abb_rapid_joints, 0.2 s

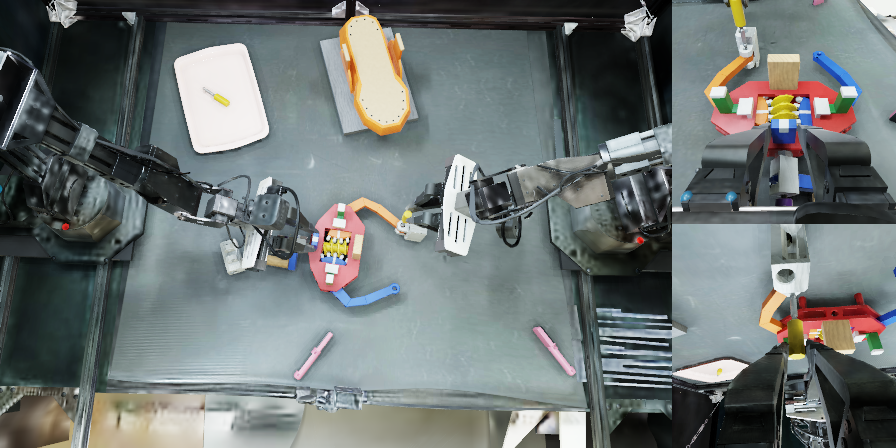R joints 9 -13 43 -18 30 -148, -25 -104 111, 7 50 -86, -99 16 1, 12. L joints -9 2 57 -3 -31 3, -60 61 65, -12 -85 -51, -99 14 0, 21. Camera -284 22 937, 28 0 -96, 2 -100 1
T_ROB_R: MoveAbsJ [9.0,-13.2,43.3,-17.6,30.5,-147.9], vmax, fine, tool0;
T_ROB_R: g_MoveTo 12.1;
T_ROB_L: MoveAbsJ [-9.2,2.2,56.6,-3.3,-30.6,2.5], vmax, fine, tool0;
T_ROB_L: g_MoveTo 21.2;

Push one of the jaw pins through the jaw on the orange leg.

T_ROB_R: MoveAbsJ [8.9,-12.1,43.8,-18.4,29.4,-146.9], vmax, fine, tool0;
T_ROB_R: g_MoveTo 0.0;
T_ROB_L: g_MoveTo 0.0;
